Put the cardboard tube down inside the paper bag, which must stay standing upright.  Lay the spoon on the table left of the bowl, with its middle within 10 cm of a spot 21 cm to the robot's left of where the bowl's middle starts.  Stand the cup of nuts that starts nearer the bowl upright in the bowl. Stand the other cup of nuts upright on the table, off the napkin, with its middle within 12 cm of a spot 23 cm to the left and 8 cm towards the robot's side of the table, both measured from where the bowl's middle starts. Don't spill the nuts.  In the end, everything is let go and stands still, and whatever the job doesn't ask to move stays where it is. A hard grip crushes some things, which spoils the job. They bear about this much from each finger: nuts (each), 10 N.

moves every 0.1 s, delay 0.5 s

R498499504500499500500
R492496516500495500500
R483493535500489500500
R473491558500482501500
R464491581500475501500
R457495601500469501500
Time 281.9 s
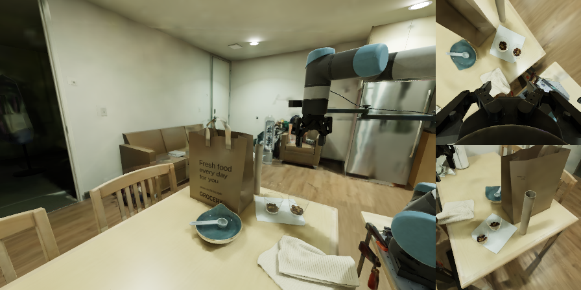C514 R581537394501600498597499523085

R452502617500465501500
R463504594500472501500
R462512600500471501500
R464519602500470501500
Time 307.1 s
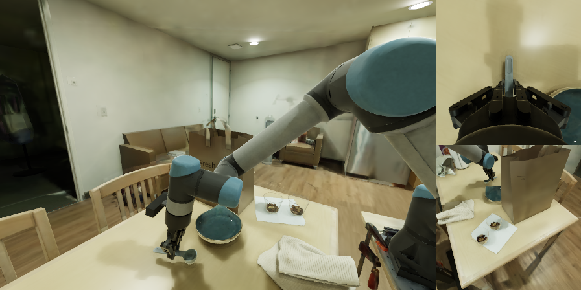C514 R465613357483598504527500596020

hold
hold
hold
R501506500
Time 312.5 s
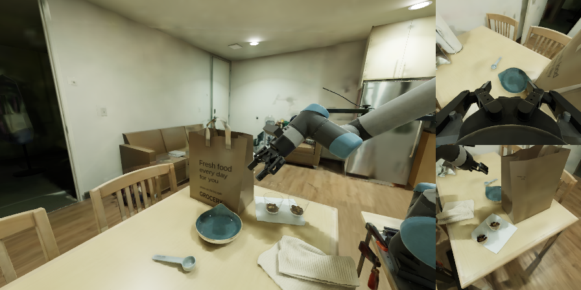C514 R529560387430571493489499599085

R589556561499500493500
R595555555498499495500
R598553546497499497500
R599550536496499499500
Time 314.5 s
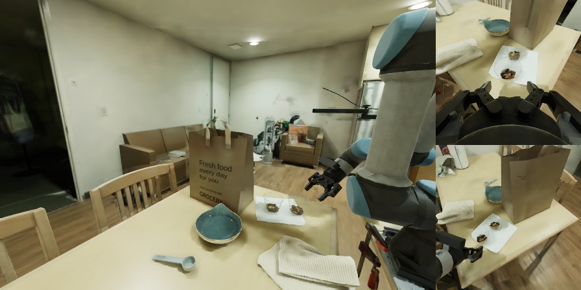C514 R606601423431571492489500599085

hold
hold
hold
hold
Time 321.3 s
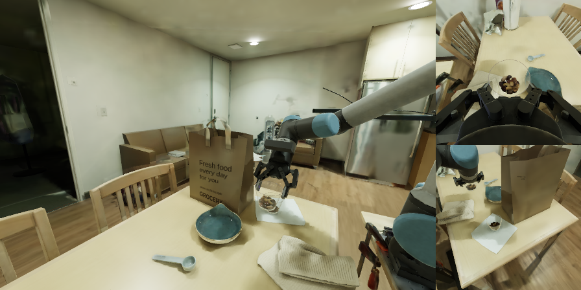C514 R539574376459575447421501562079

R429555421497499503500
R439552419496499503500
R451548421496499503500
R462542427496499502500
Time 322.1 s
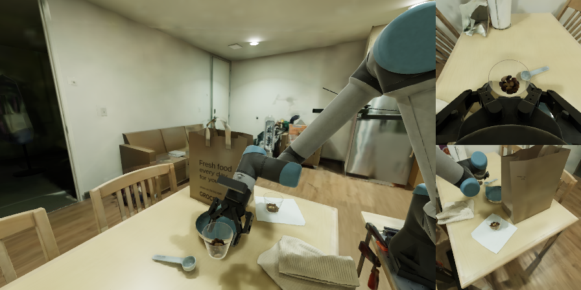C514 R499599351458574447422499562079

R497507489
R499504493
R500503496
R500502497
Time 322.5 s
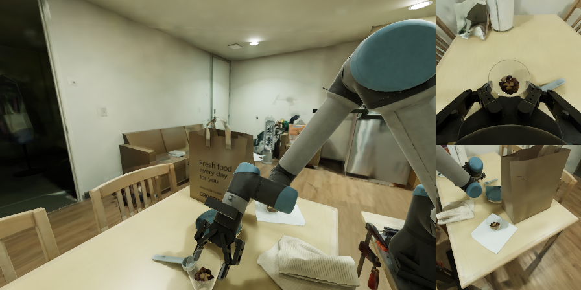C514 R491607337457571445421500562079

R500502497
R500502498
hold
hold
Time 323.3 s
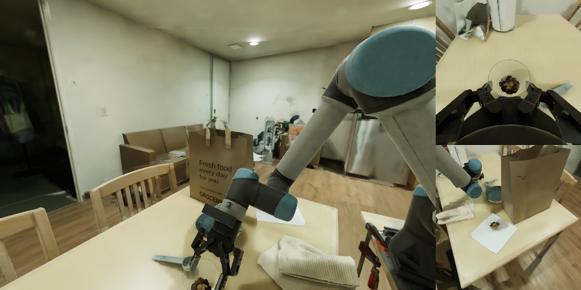C514 R490609333457571444421500561079

R500511501
R500511501
R500512501
R500512501
R500510501
R500509501
R500506501500500500506
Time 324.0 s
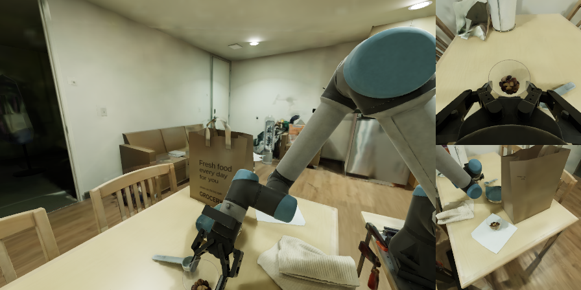C514 R490610333457571444421500561079

R500504501500500500506
R507492510500500500506
R513480518500500500506
R520470526500502500500
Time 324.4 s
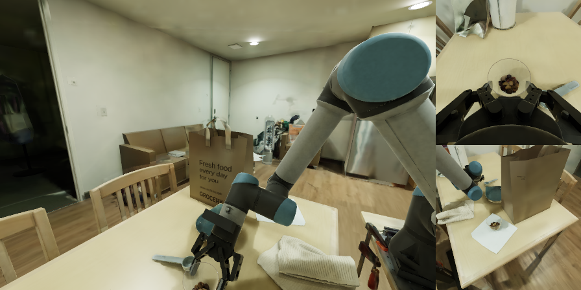C514 R490613333457571444421500561079

R525463532500505500500
R527463533500513500500
R528464532500520500500
R528467531500526500500
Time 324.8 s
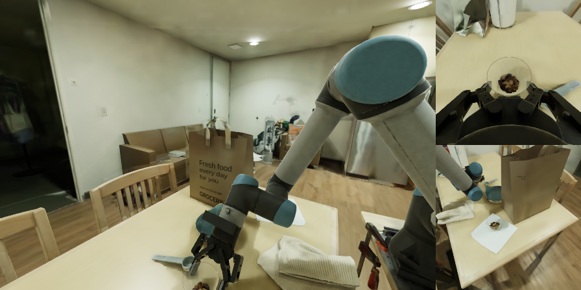C514 R490614333457571444421500561084

R528469531500530500500
R528471531500532500500
R528471531500533501500
R528472530501534501500
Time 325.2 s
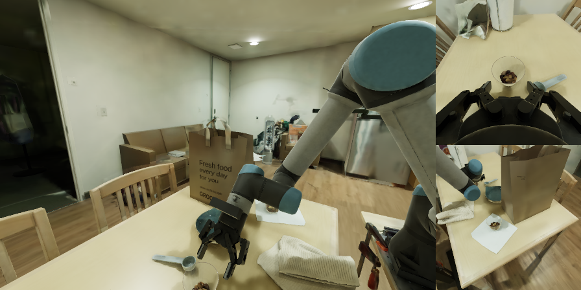C514 R495606340455571446424501564085

R528472530501534501500
R529472530501534500500
R529472531500534500500
R529472531500534500500
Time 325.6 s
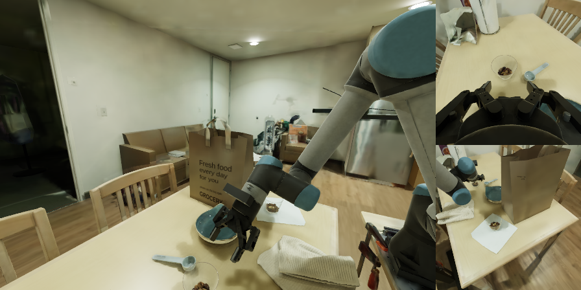C514 R502599347444571457440501580085

R529472531500534501500
R529472531500535501500
R530472530500535501500
R530472530500535501500
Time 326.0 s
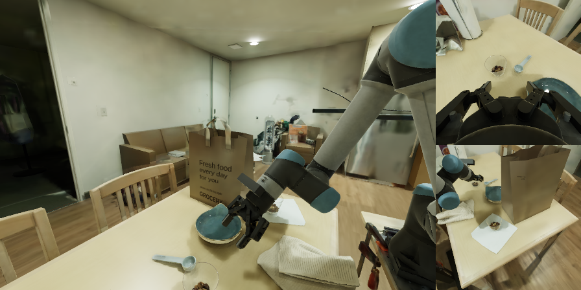C514 R508593354434571475465500594085

R530472530500534500500
R523478522500526500500
R516484515500517500500
R510491508500510500500
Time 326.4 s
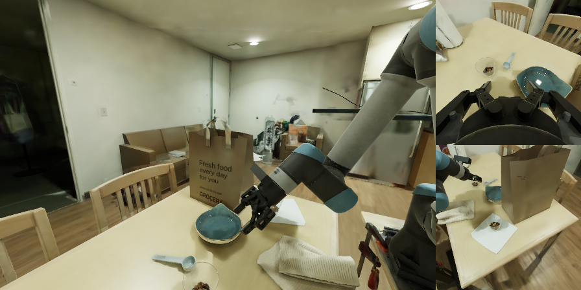C514 R515587361430571494492500600085

R506495504500505500500
R504498501
R503499500
R502499500
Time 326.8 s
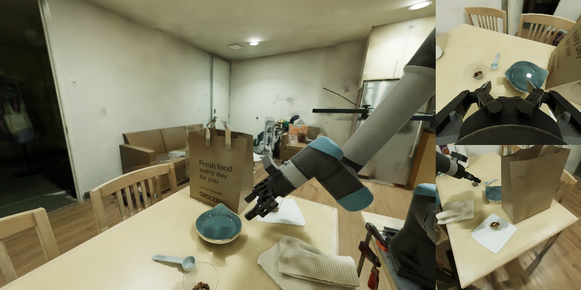C514 R521580368431571513519500598085

hold
hold
hold
hold
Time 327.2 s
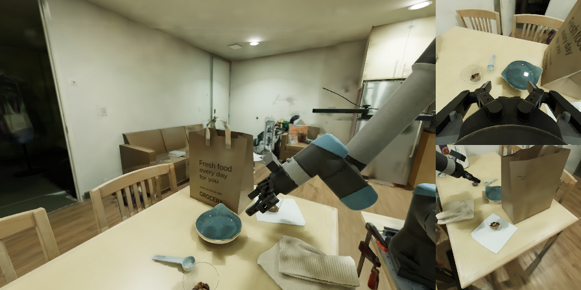C514 R523579369432571517525500597085

hold
R501503503500502500500
R505508510499507498500
R511517521497515497500
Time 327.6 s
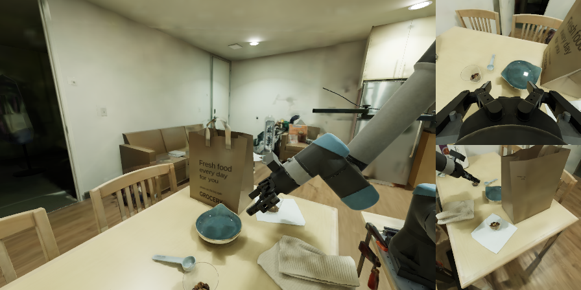C514 R523578369432571518525500597085

R520527534495525495500
R529535547494536493500
R540541557494545493500
R550544564495552493500
R559544567497557494500
R566541567500560496500
R571535563503560498500
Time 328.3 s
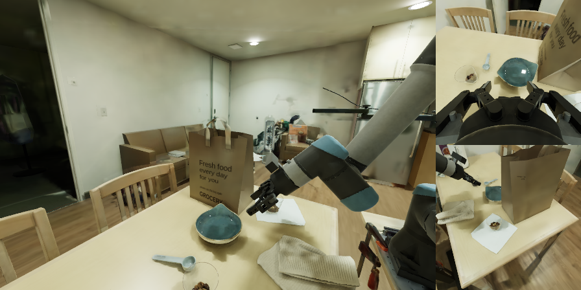C514 R526582373436573523535502594085

R572529558506558500500
R569522551509553501500
R563515542510547502500
R553510533510538502500
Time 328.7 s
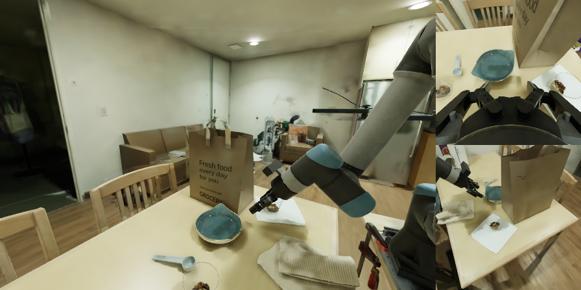C514 R536592388454578542569502572085

R540506523508528502500
R526504515506518502500
R516502509503510501500
R509502505502505501500
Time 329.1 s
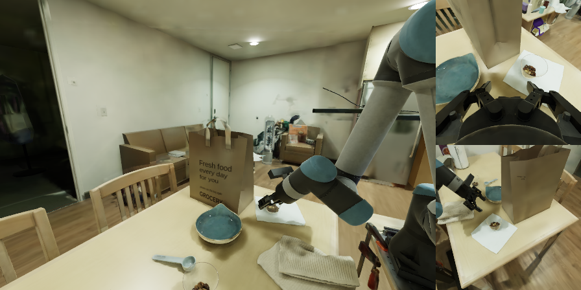C514 R553599402480576561595500532085

R505501503
R503501501
R501501501
hold
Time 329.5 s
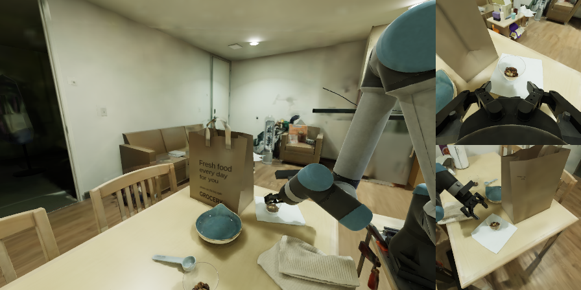C514 R563601408496571570600500506085

hold
hold
hold
hold
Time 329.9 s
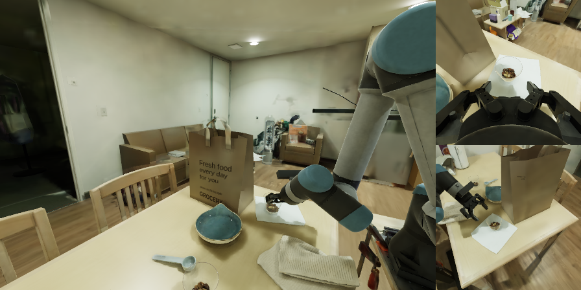C514 R565601409497571571600500503085

hold
R499504504
R499508508
R498512512
R498515515
R498517516
R498517517
R499518517
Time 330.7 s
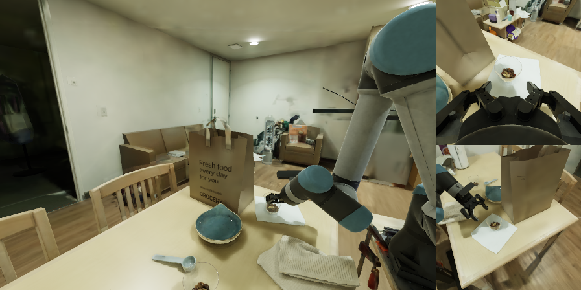C514 R565601409498571571600500503085

R499518518
R499518518
R499518518
R499518518
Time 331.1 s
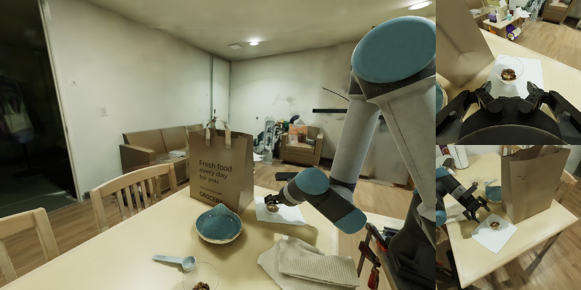C514 R565605412498571571600500503085

R499518518
R499516516
R499513513
R499511510
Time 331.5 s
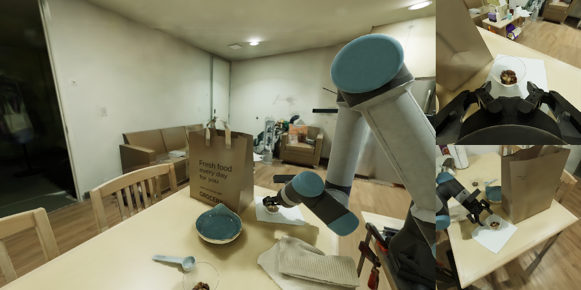C514 R565609416498571571600500503085

R499507507500500500494
R499504504500500500494
R500497502500500499494
R500490501
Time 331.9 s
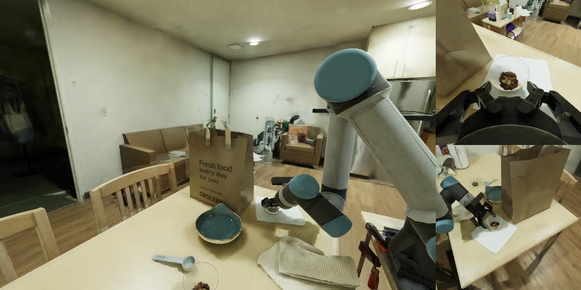C514 R565613421498571571600500503085

R499474500
R498460499
R484449486500495500500
R471442474500490500500
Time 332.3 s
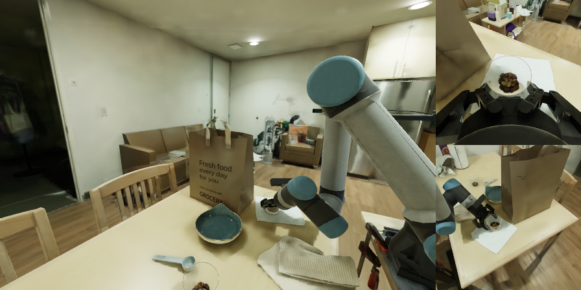C514 R564615423498571571600500503085

R458440461500485500500
R449440452500481500500
R458454460500485500500
R455455458500484501500
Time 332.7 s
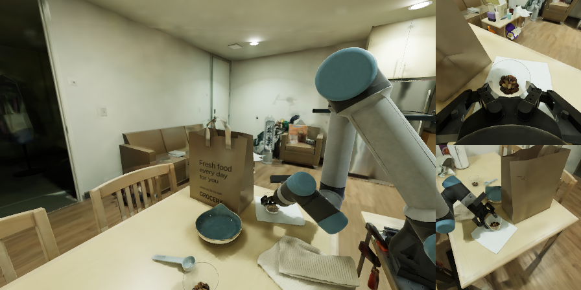C514 R564610423498571571600500503079

R453454456500483501500
R448451452500481501500
R443447448500480500500
R455458459500484500500
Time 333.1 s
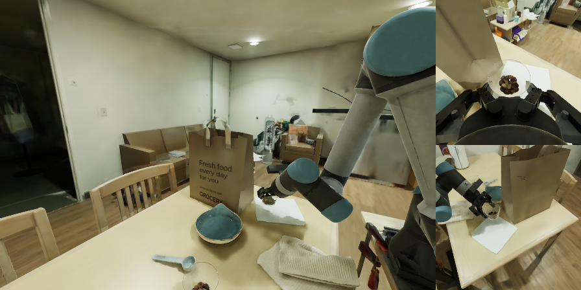C514 R556597416492571570599499513079

R469470470500489500500
R482482482500493500500
R491490490500496500500
R495494495
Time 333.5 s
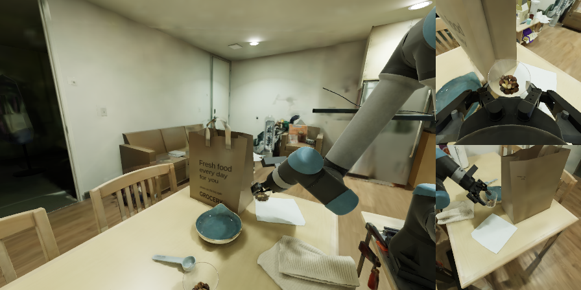C514 R546588407483571569597500524079

R497496497
R498497498
R499498499
hold
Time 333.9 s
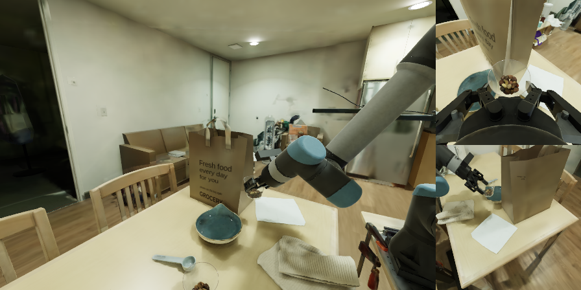C514 R536579398475571566593500536079

hold
hold
hold
hold
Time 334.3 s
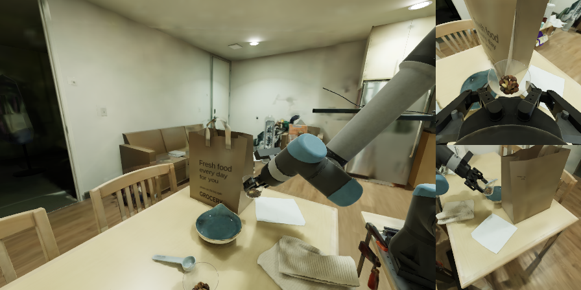C514 R535578397474571565593500537079

R493505500
R472517499
R445536496
R419559489
R405579482
R423568483
R429572479
R446561481
